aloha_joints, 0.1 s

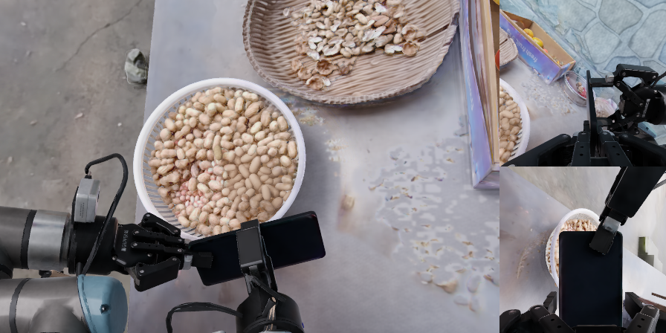R joints 118 -127 151 -161 -99 99, 279 39 251, 72 20 -67, 65 17 74, 88. L joints 94 -110 140 -101 -159 -116, 266 112 261, -5 -94 -34, -71 -20 67, 9. Camera 197 -59 1021, 24 14 -96, 3 -99 -14
[1.635, -1.926, 2.441, -1.767, -2.776, -2.023, 0.11, 2.060, -2.220, 2.637, -2.810, -1.734, 1.730, 1.00]

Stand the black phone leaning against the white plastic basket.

[1.635, -1.926, 2.441, -1.767, -2.776, -2.023, 0.00, 2.055, -2.366, 2.607, -2.634, -1.730, 1.727, 1.00]
